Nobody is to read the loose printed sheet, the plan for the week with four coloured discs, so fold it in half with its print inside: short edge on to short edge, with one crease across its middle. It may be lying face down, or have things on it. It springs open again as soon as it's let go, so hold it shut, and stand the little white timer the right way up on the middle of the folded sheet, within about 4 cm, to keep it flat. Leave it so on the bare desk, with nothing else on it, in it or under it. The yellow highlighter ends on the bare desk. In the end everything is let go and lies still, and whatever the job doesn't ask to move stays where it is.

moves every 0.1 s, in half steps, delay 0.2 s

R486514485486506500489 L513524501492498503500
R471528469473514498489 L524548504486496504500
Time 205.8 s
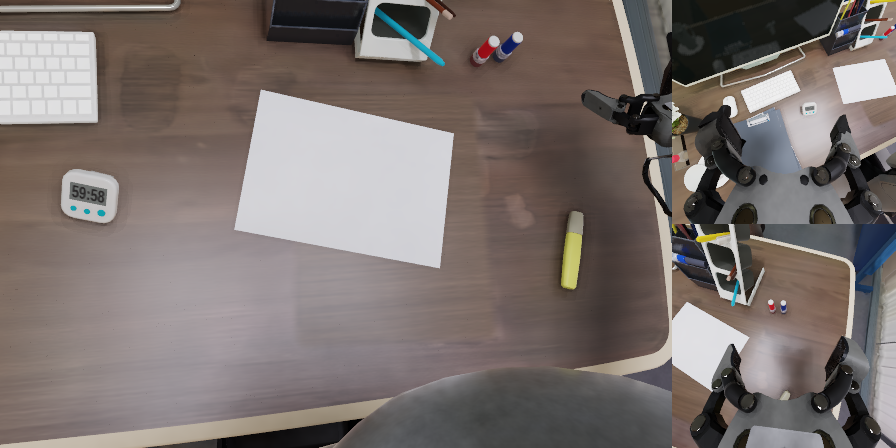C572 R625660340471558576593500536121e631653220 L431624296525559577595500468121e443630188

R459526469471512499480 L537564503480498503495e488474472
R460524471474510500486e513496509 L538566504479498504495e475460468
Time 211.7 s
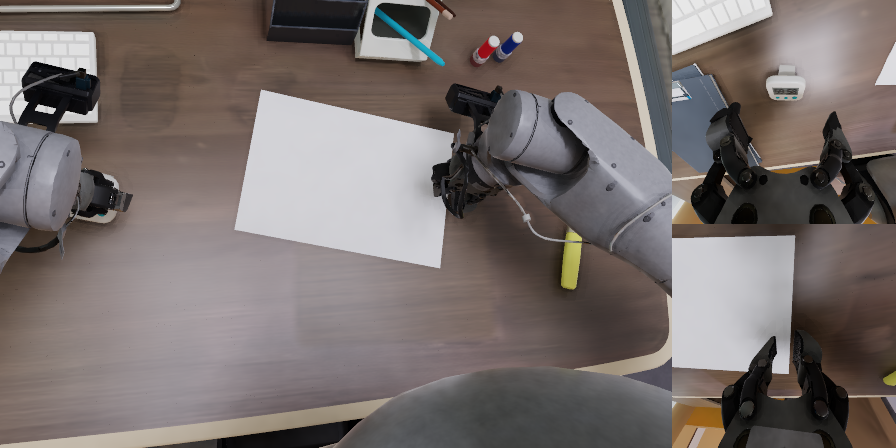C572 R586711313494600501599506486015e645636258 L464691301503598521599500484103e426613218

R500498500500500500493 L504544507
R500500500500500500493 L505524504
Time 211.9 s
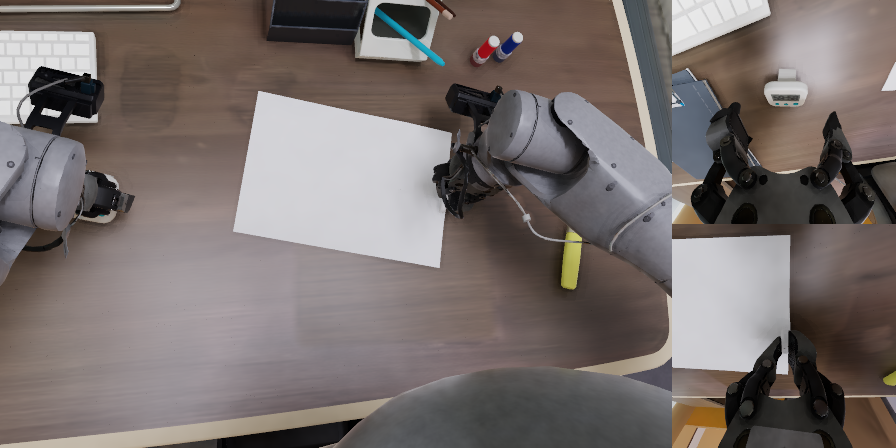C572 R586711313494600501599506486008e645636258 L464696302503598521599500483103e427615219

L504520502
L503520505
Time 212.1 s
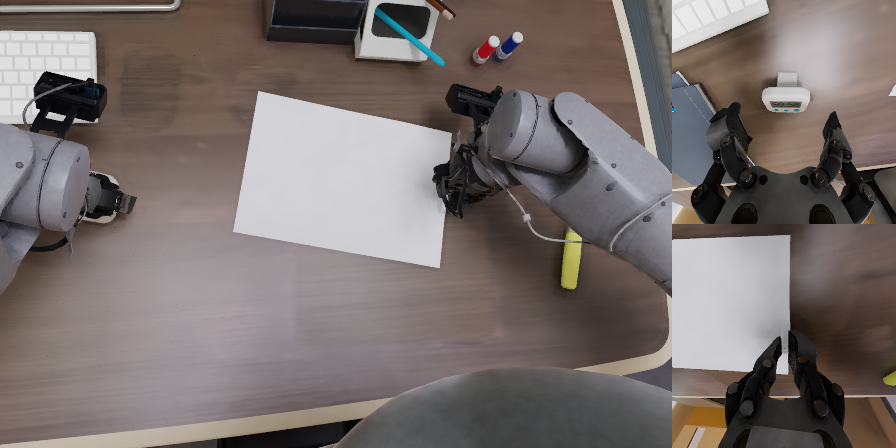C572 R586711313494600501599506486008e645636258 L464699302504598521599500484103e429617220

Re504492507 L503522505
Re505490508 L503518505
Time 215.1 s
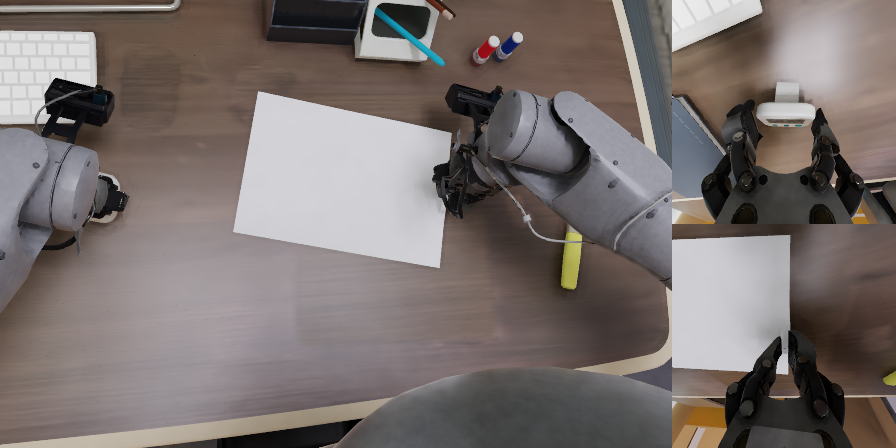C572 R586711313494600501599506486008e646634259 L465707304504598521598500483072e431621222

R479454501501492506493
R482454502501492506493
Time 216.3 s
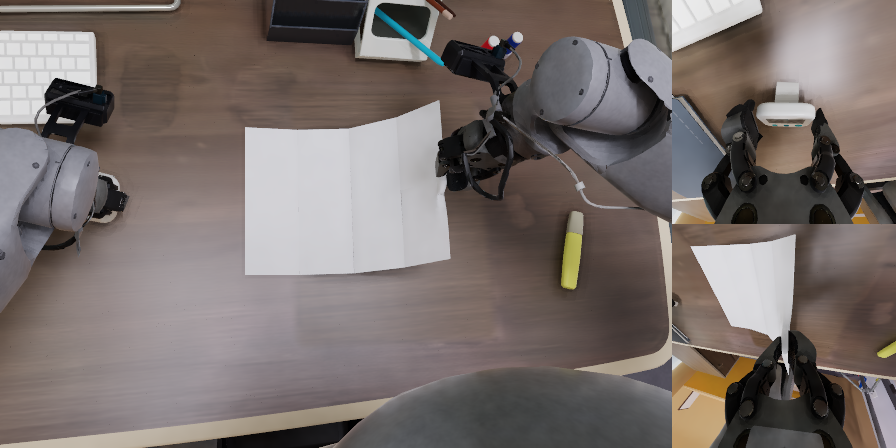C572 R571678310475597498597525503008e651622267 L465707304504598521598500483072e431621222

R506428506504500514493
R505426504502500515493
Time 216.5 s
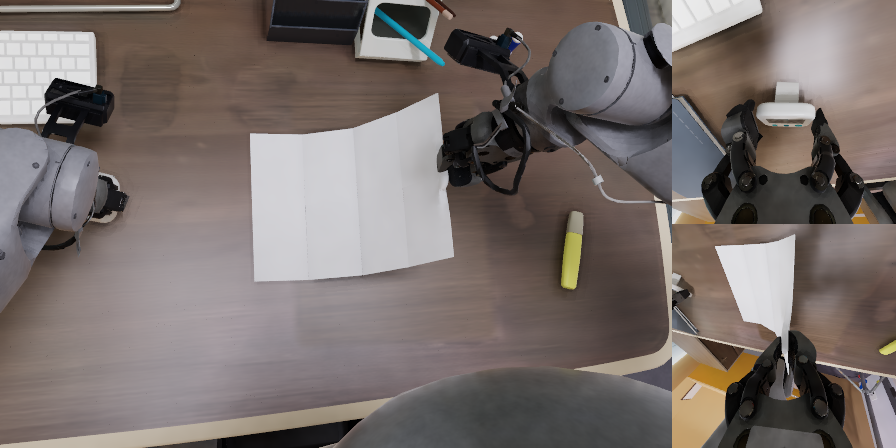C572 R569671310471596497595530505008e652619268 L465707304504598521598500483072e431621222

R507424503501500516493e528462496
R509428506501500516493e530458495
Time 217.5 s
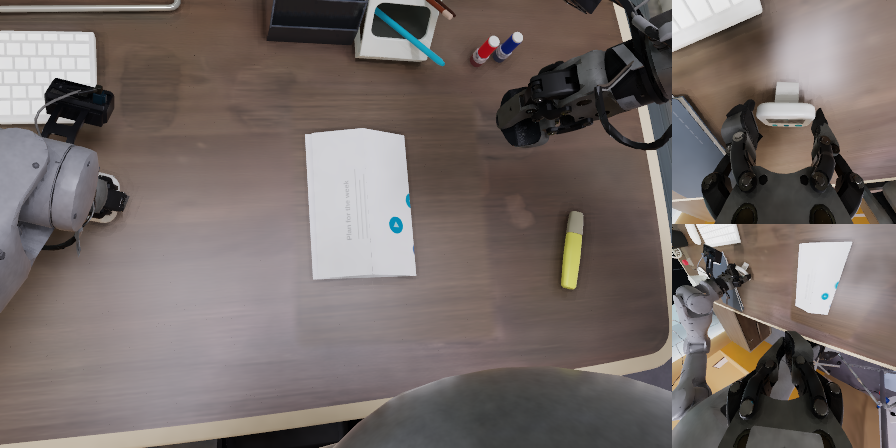C572 R569635310445584496583555505000e662607266 L465707304504598521598500483072e431621222

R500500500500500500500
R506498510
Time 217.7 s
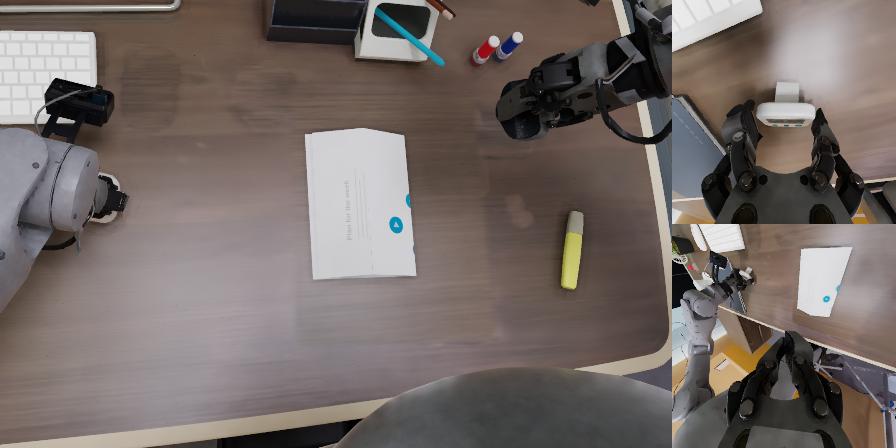C572 R568635310445584497583555505000e662605266 L465707304504598521598500483072e431621222

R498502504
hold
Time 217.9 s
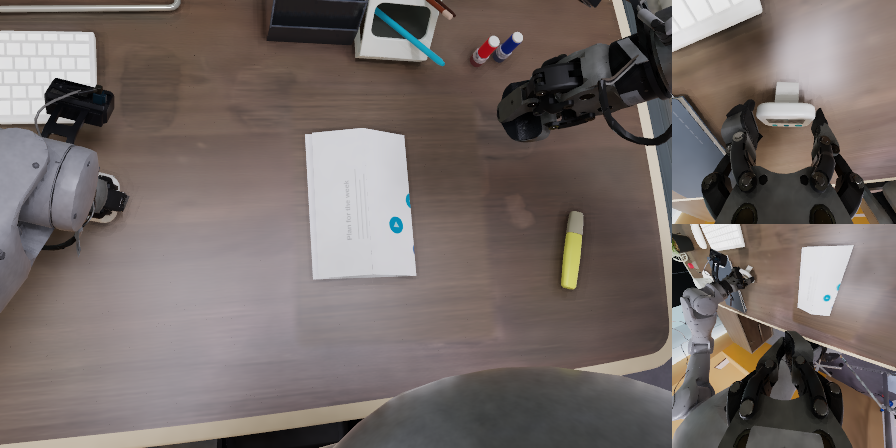C572 R569634311445583498583555504000e662605266 L465707304504598521598500483072e431621222

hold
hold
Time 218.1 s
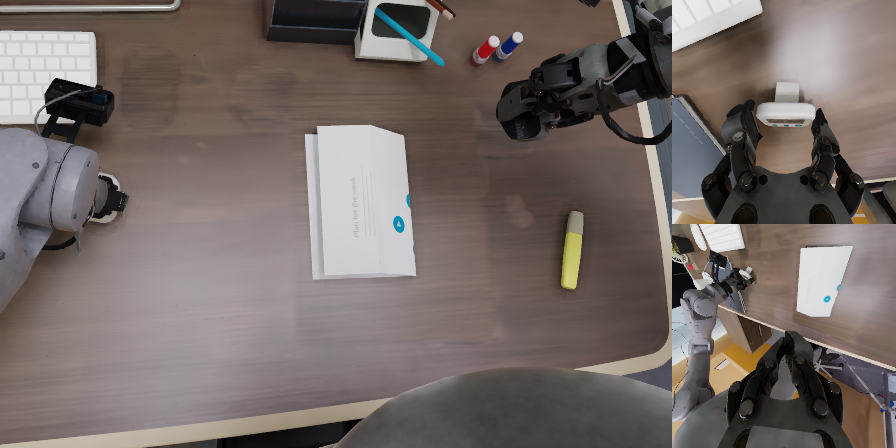C572 R569634311445584498583555504000e662605266 L465707304504598521598500483072e431621222

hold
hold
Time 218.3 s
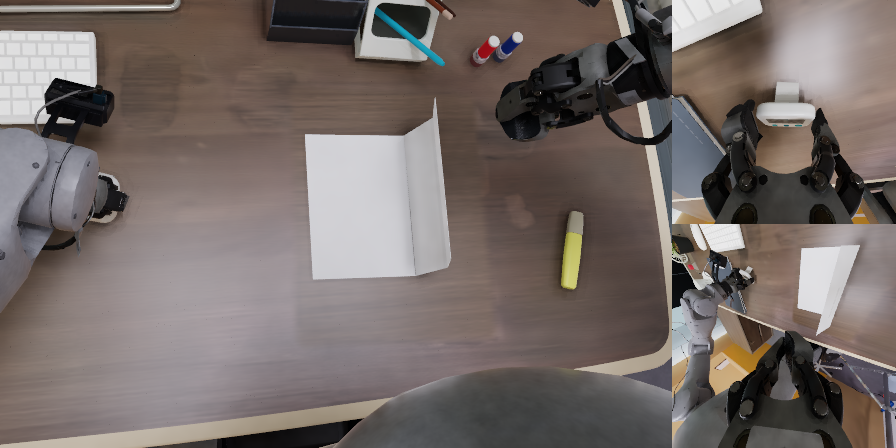C572 R569634311445584498583555504000e662605266 L465707304504598521598500483072e431621222

hold
hold
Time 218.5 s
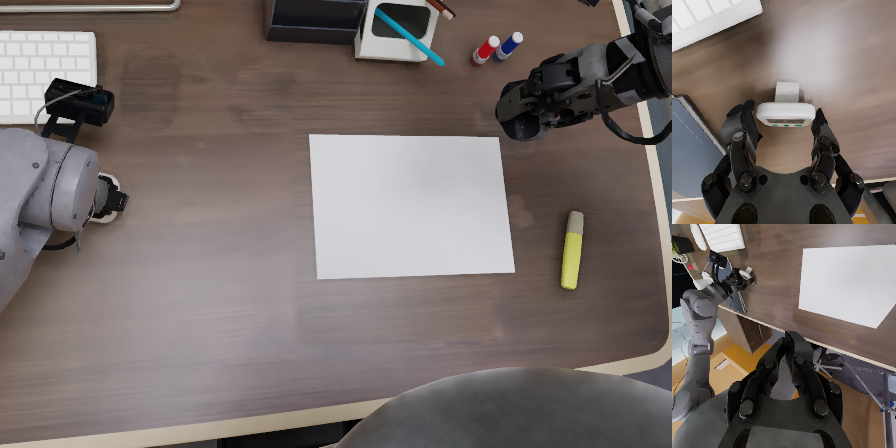C572 R569634311445584498584555504000e662605266 L465707304504598521598500483072e431621222

hold
hold
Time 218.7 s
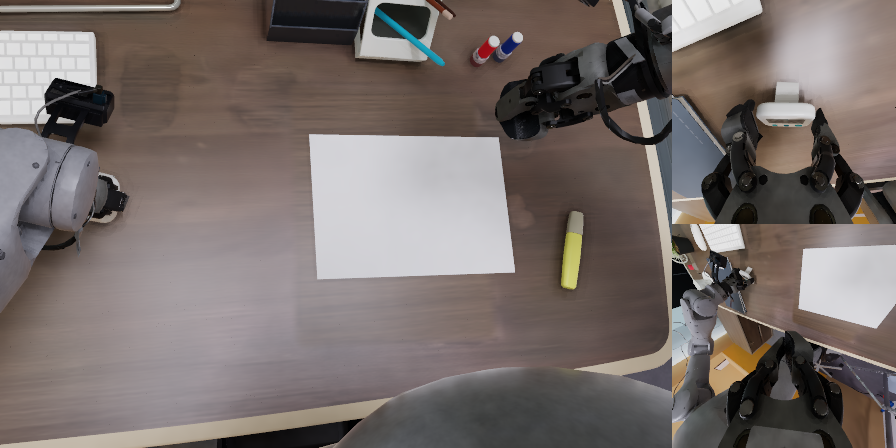C572 R569634311445584498584555504000e662605266 L465707304504598521598500483072e431621222

hold
hold
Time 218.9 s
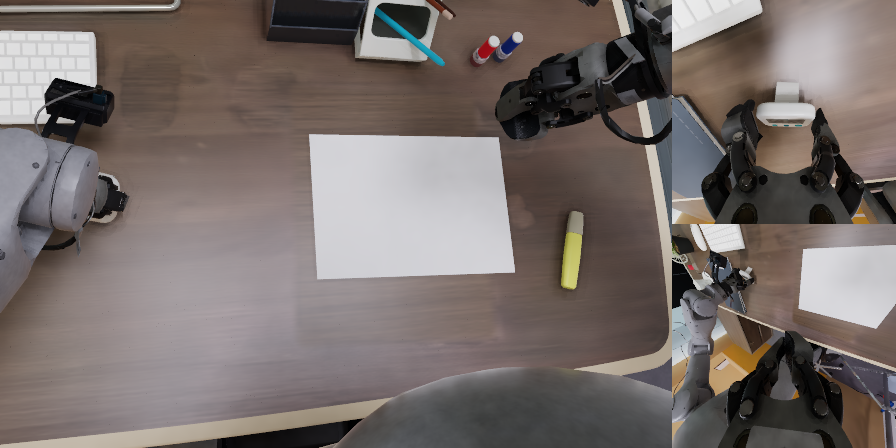C572 R569634311445584498584555504000e662605266 L465707304504598521598500483072e431621222

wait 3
R516526499500500493514
R532552499500500486507
R526540496499500491505
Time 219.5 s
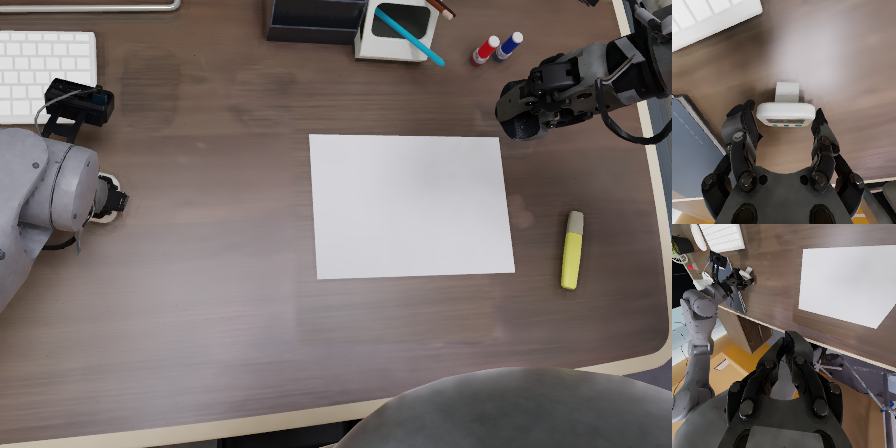C572 R569635311446584498584554504001e662605266 L465707304504598521598500483072e431621222

R526540493499498491500e517480489
R534552498500498486500e517476489
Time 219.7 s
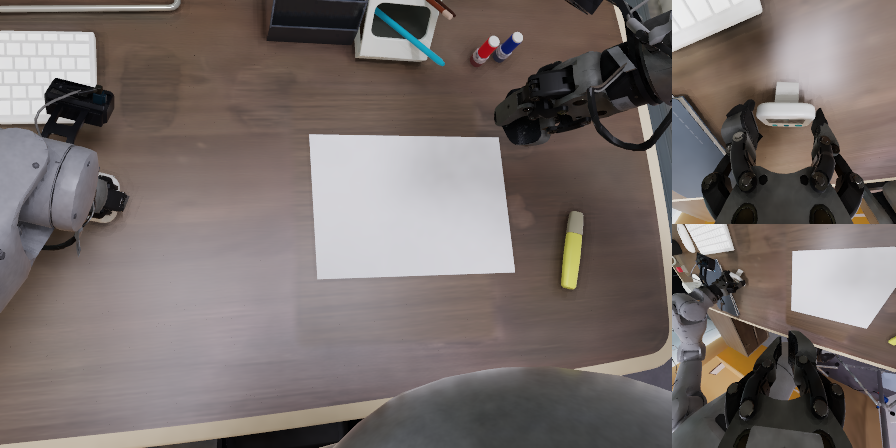C572 R572640311450586499586550504007e663605265 L465707304504598521598500483072e431621222

R543564497500500481505
R541562498501500483511
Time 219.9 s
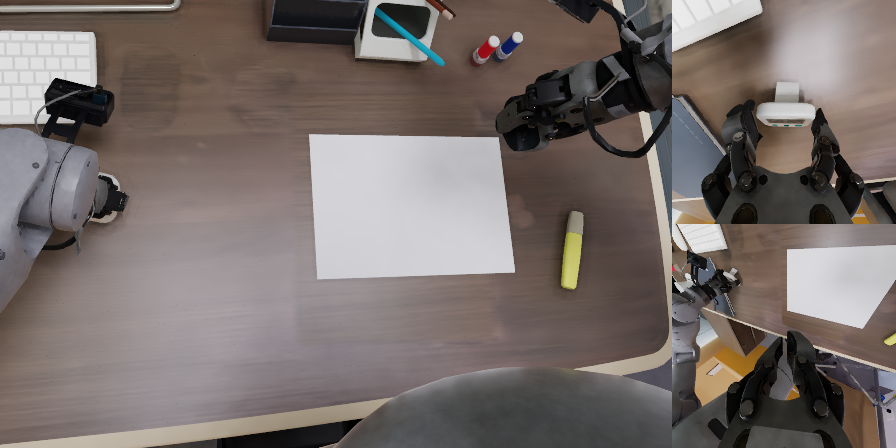C572 R574644311453588498588547505005e664603264 L465707304504598521598500483072e431621222

R543564497499500484509
R542564495499500484505
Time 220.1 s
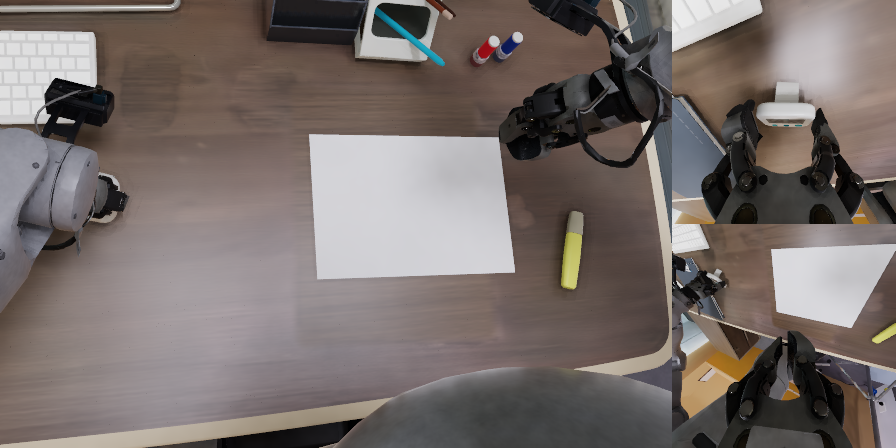C572 R578650311458591499591542505008e665602263 L465707304504598521598500483072e431621222

R540564496499500484507
R540564496499500484506
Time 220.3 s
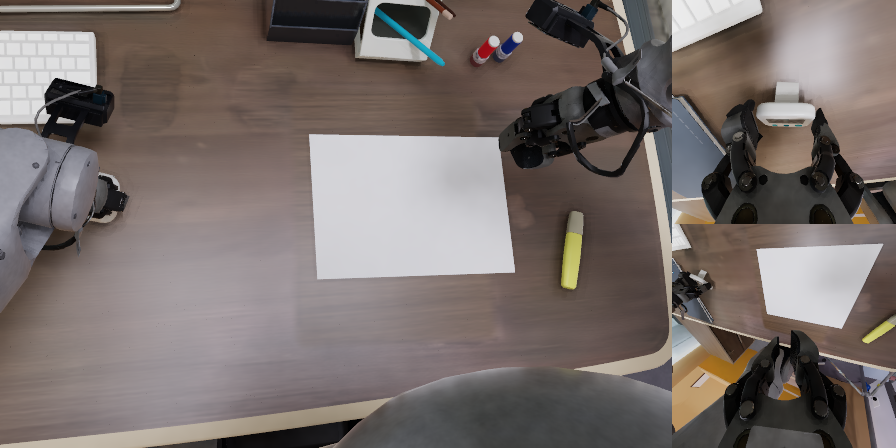C572 R583657311464593499593536505014e666603262 L465707304504598521598500483072e431621222

R542564495499500484500e505494497
R542564495499498484507e503494498
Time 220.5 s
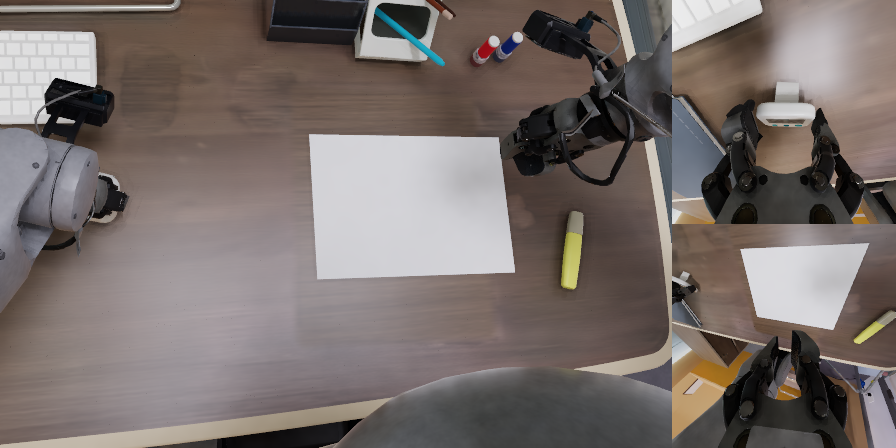C572 R586663311469595499595531505018e666603262 L465707304504598521598500483072e431621222

R543564497499498484507
R541562498501500483500
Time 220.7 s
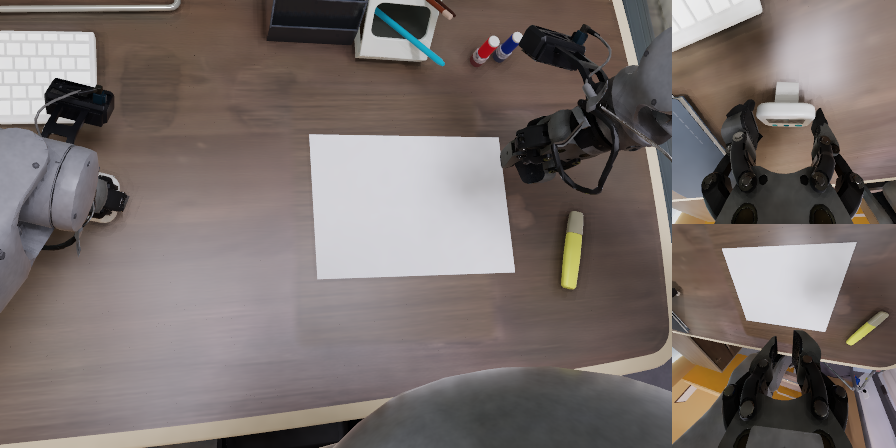C572 R590669311475597499597525506021e667603261 L465707304504598521598500483072e431621222

R539564495499500484506
R536566494499500487505
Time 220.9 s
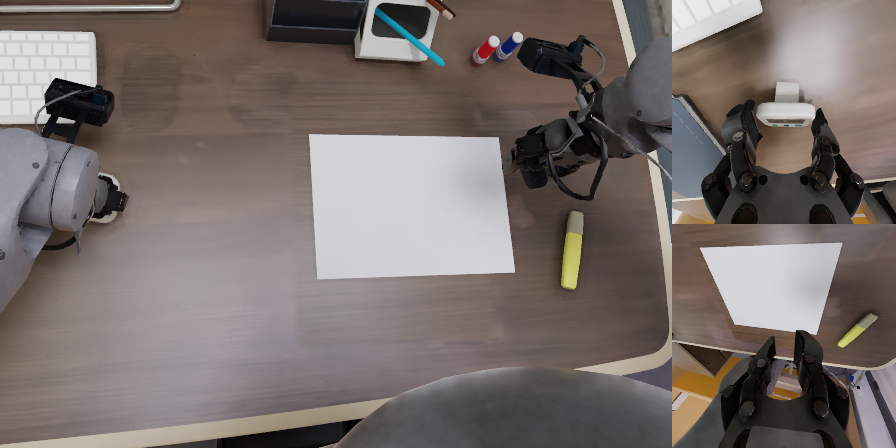C572 R595675311481598500598519506026e667603261 L465707304504598521598500483072e431621222

R537566496499500487500
R535568495500500488500
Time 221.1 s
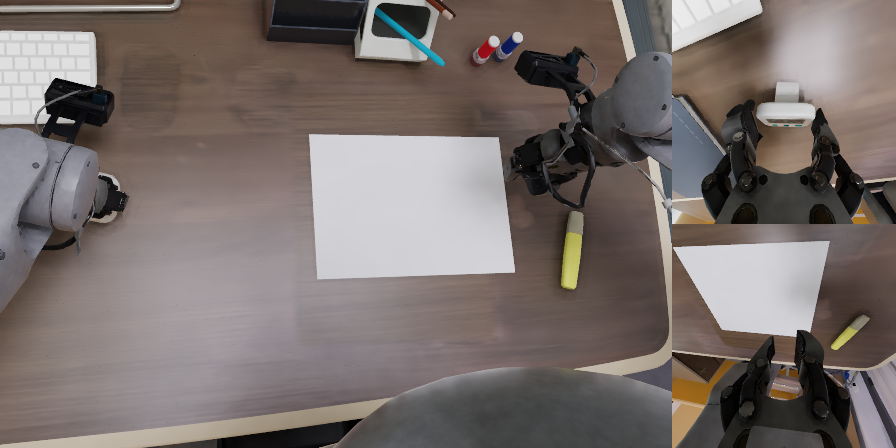C572 R599682311486599500599514506029e666604261 L465707304504598521598500483072e431621222

R528564496499498491500
R525558494499500494500
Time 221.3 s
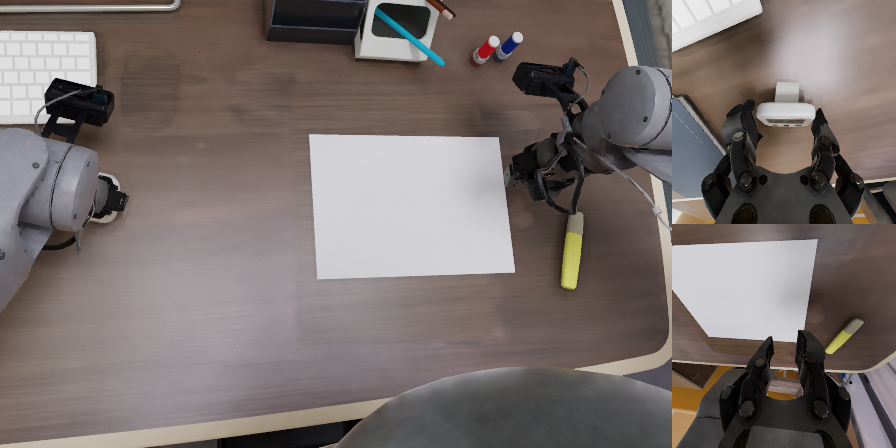C572 R603688311491600501599509506031e666605261 L465707304504598521598500483072e431621222

R518544496
R513536494
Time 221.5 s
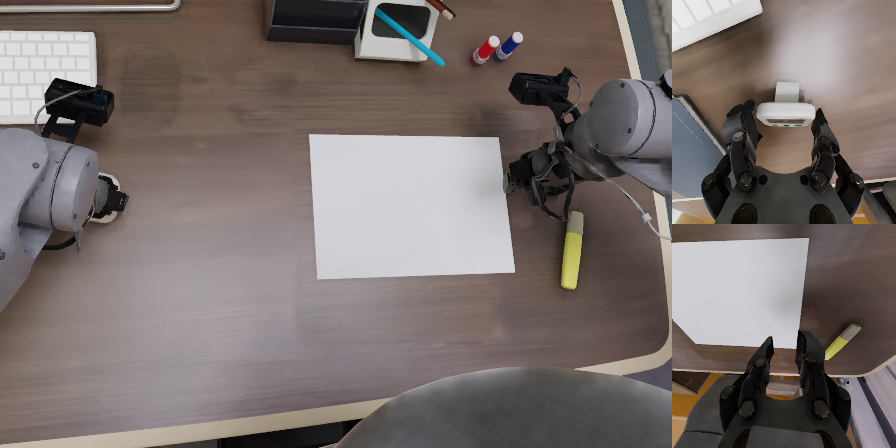C572 R605694311493600501600506506031e666607261 L465707304504598521598500483072e431621222

R510532496
R507528496497498499500
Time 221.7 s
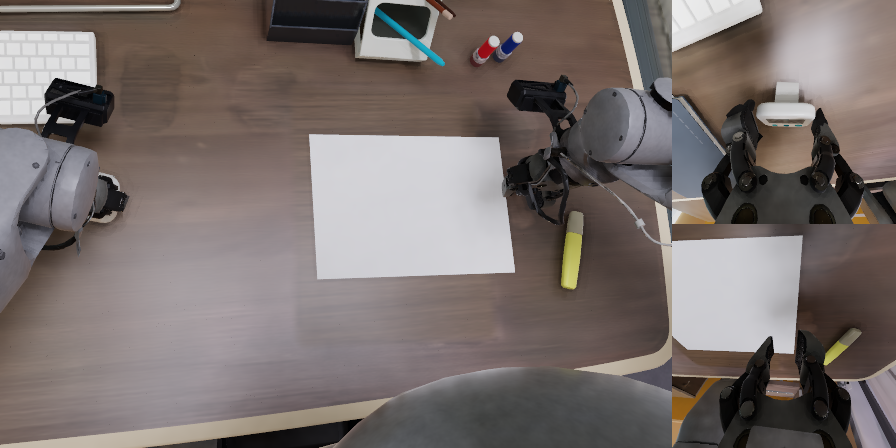C572 R607698311494600501600506506031e665608261 L465707304504598521598500483072e431621222

R505524497
R504518500
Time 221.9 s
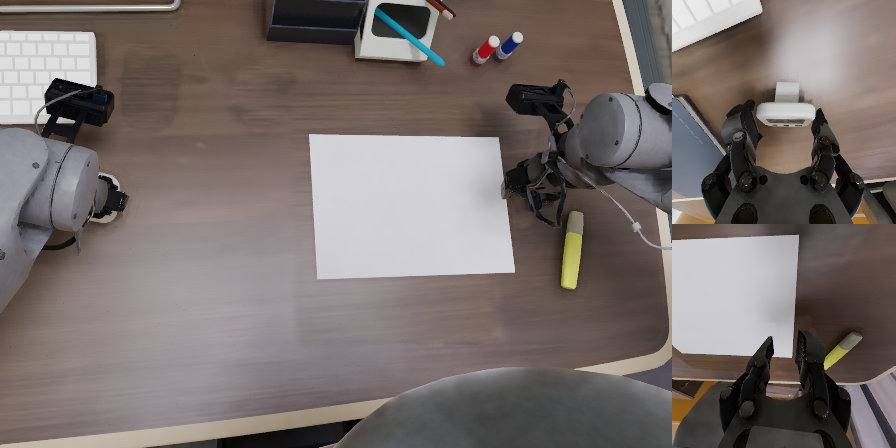C572 R608701311494600501600505506031e665609260 L465707304504598521598500483072e431621222

R505516497
R503514498
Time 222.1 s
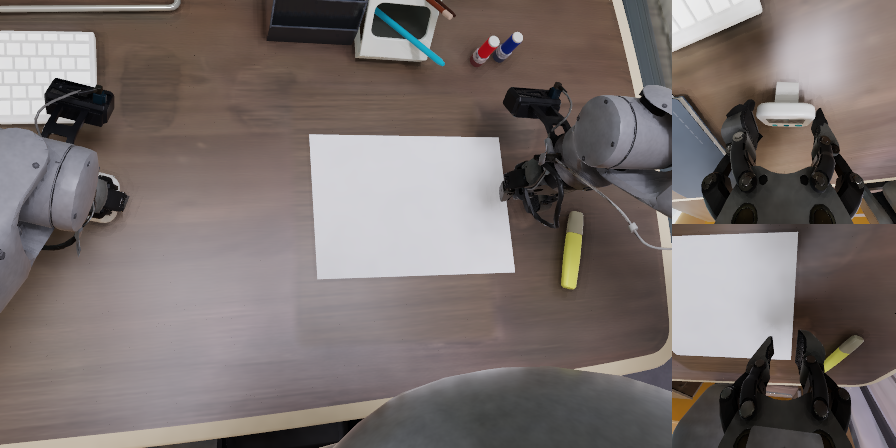C572 R609703311495600500600505507031e664610261 L465707304504598521598500483072e431621222

R503516498
R503516498
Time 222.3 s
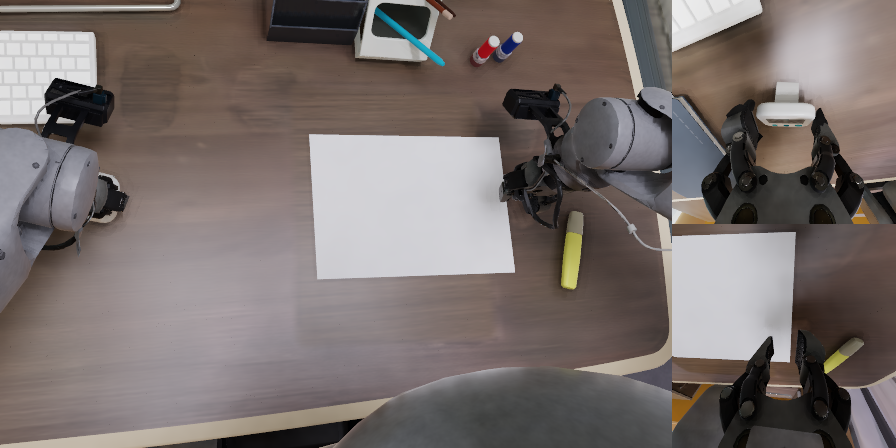C572 R609704311495600500600505507031e664610261 L465707304504598521598500483072e431621222

R502512496
R501506497
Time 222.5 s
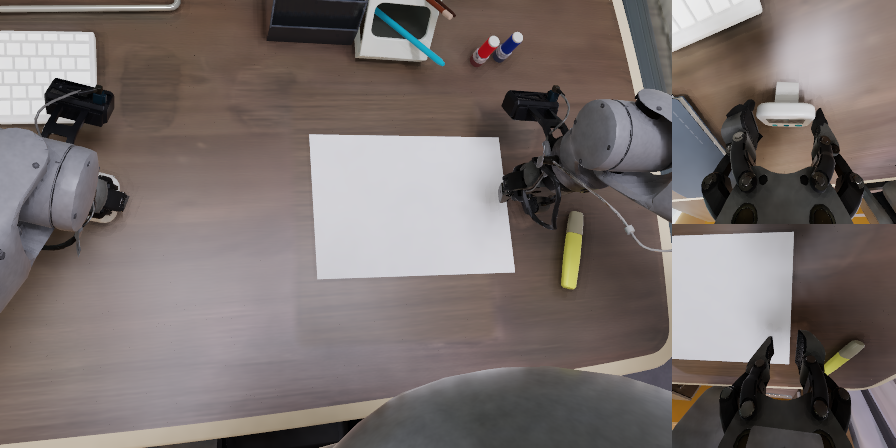C572 R610706311495600500600505507031e664611261 L465707304504598521598500483072e431621222

hold
hold
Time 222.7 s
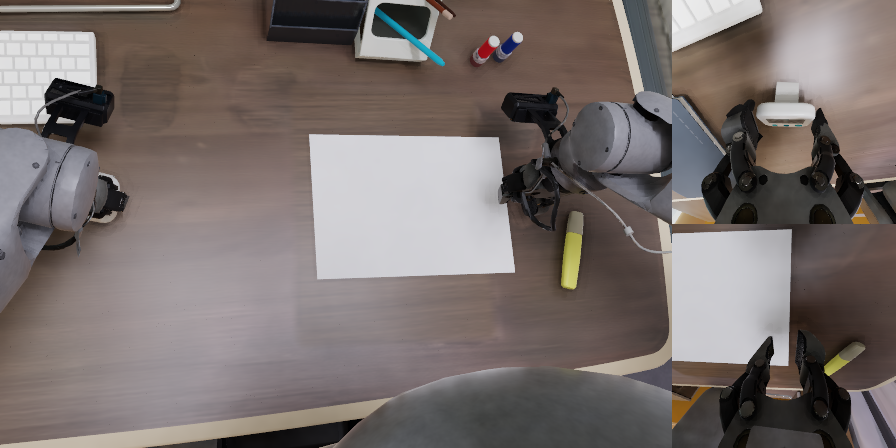C572 R610707311495600500600505507031e664611260 L465707304504598521598500483072e431621222

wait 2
R499506498
R502510499
R501510497
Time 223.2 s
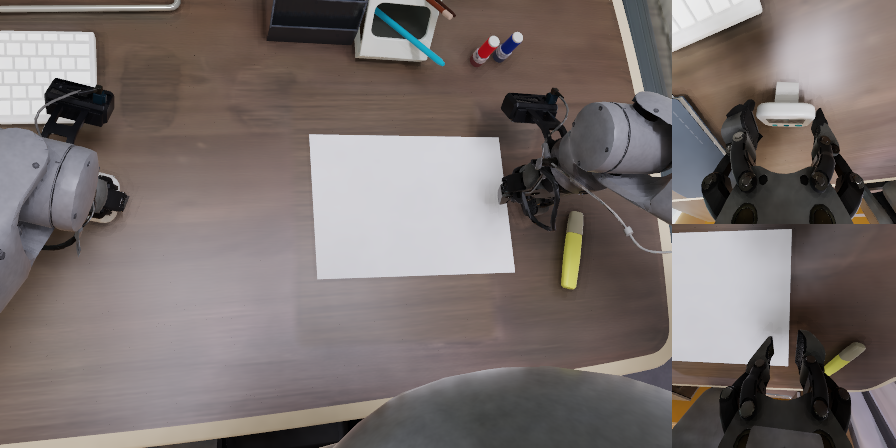C572 R610707311495600500600505507031e664611261 L465707304504598521598500483072e431621222

R501510497
R499512498
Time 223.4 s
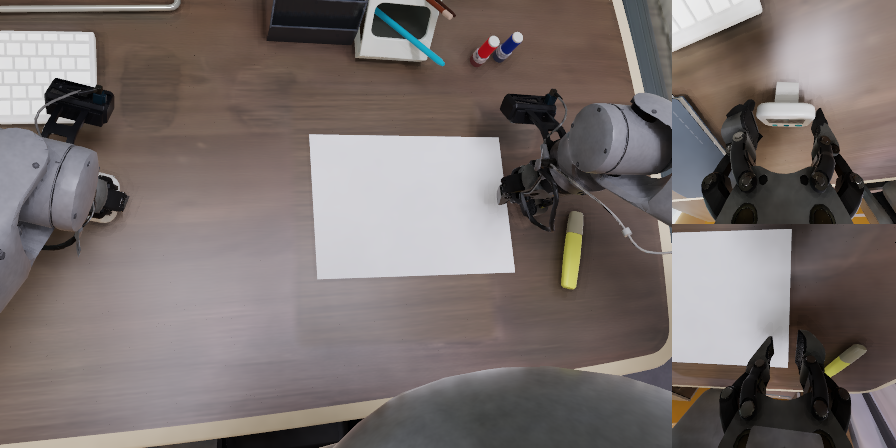C572 R610708311495600500600505507031e664611261 L465707304504598521598500483072e431621222

R500510500
R499510498
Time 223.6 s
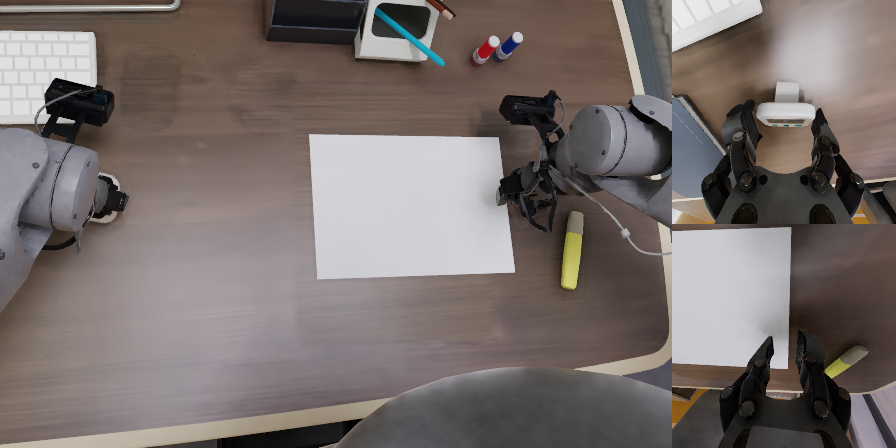C572 R610709311495600500600505507031e664612261 L465707304504598521598500483072e431621222

R499512498
R499510498
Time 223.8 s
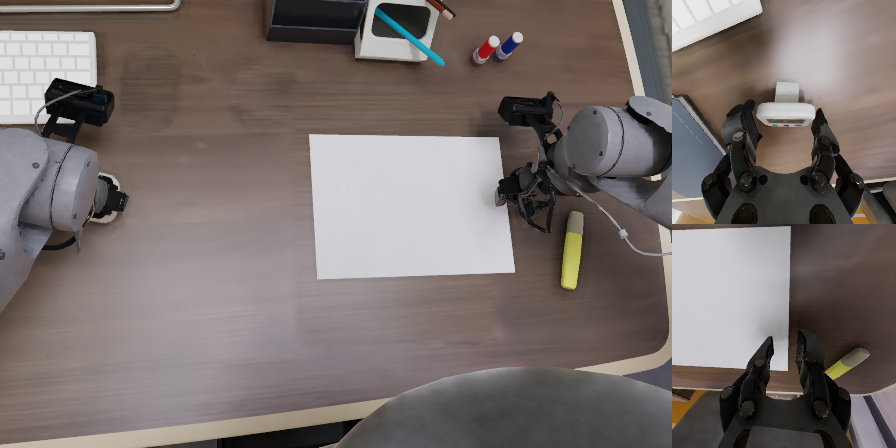C572 R610710311495600500600505507031e663612261 L465707304504598521598500483072e431621222

R499510498
R500500500
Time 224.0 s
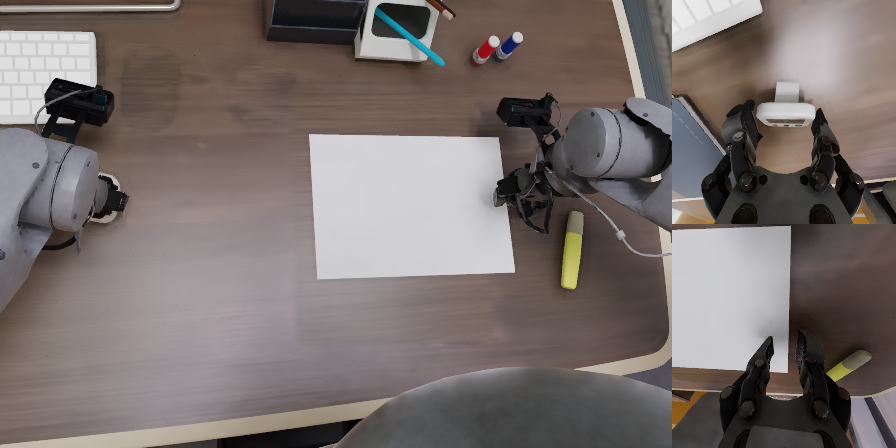C572 R610711311495600500600505507031e663613261 L465707304504598521598500483072e431621222

R500500500
hold
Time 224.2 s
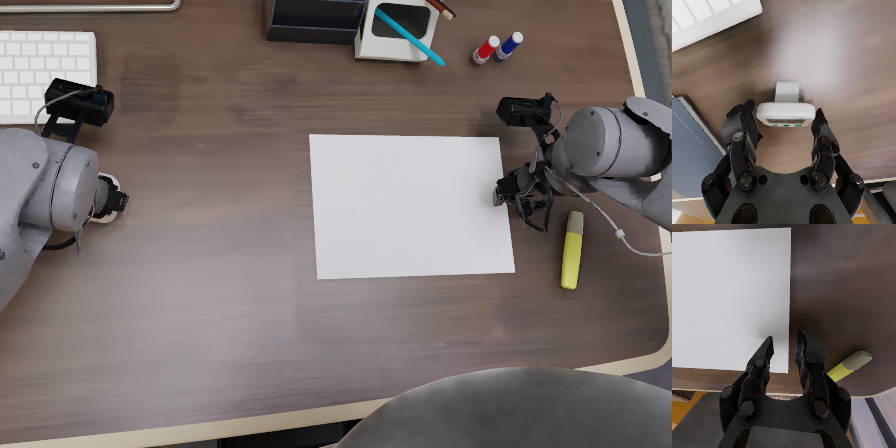C572 R610711311494600500600506506031e663613261 L465707304504598521598500483072e431621222

hold
R500500500500500500469
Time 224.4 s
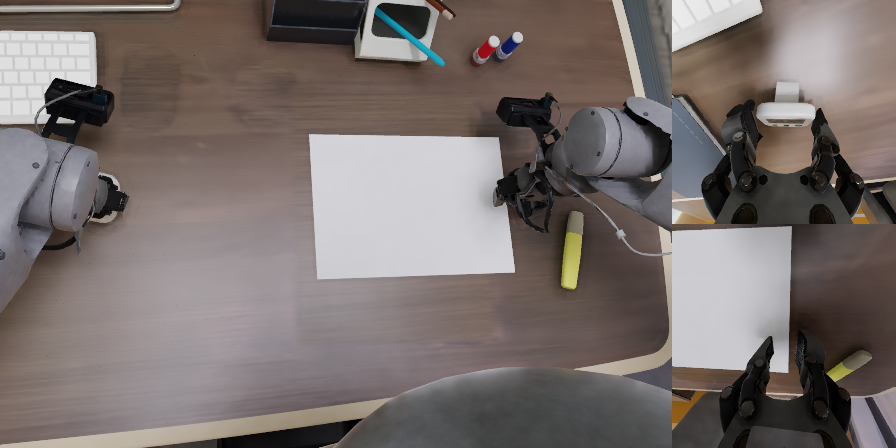C572 R610711311494600500600506506031e663613261 L465707304504598521598500483072e431621222

R500500500500500500469
R503500501500500500481
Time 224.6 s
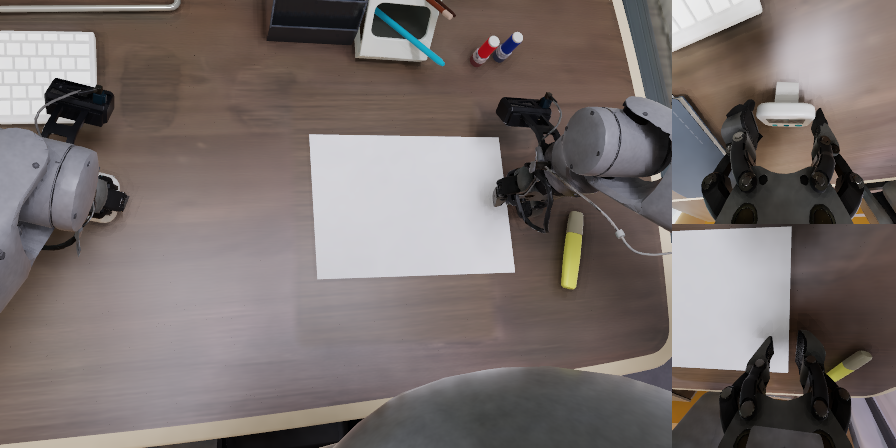C572 R610711311494600500600506507026e663613261 L465707304504598521598500483072e431621222

R503500501500500500493
R502500499500500500493
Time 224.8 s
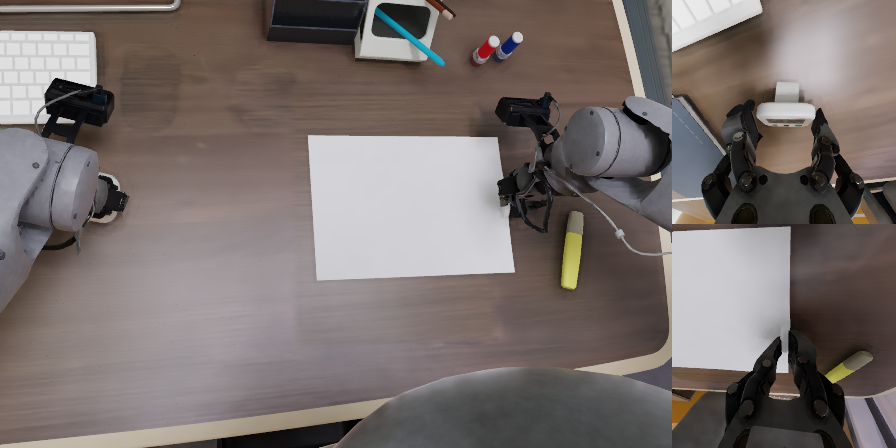C572 R610711311494600500600506507008e663613261 L465707304504598521598500483072e431621222

R500500500500500500493
hold
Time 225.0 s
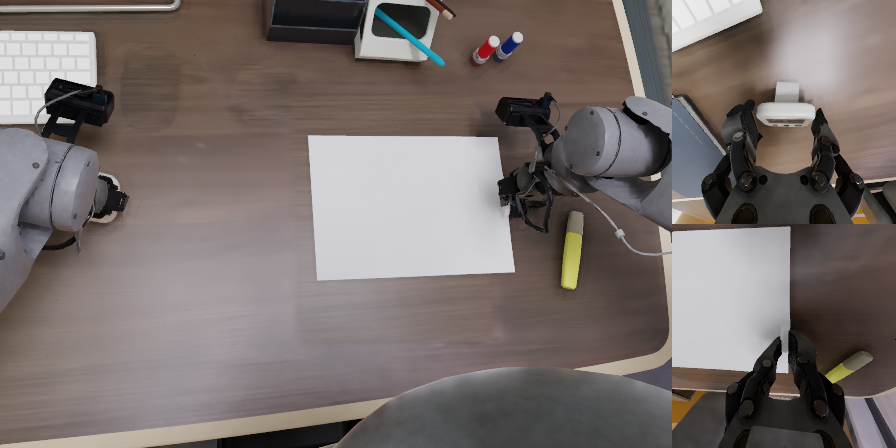C572 R610711311494600500600506507008e663613261 L465707304504598521598500483072e431621222

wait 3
R497478499501500509493
R496456500500500519493
R497436502500502526493
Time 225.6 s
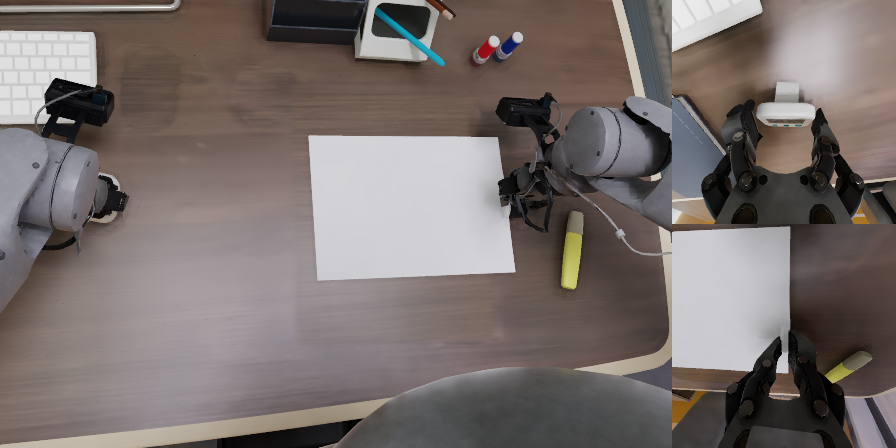C572 R610710311493600499600507507008e663612260 L465707304504598521598500483072e431621222

R498428501499502529493
R499428503499502529493
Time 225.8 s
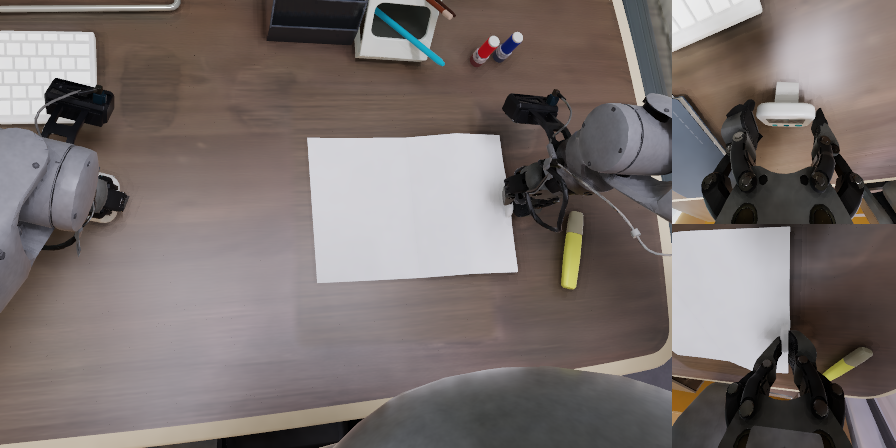C572 R609706310485599499599515507008e666610258 L465707304504598521598500483072e431621222

R500432504500502526493
R502460503500502514493
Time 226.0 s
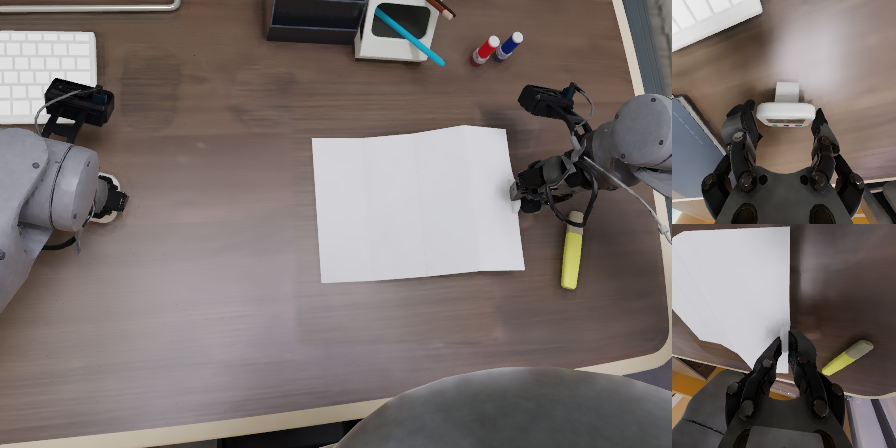C572 R608699310475597498596525507008e669607255 L465707304504598521598500483072e431621222

R502484503
hold
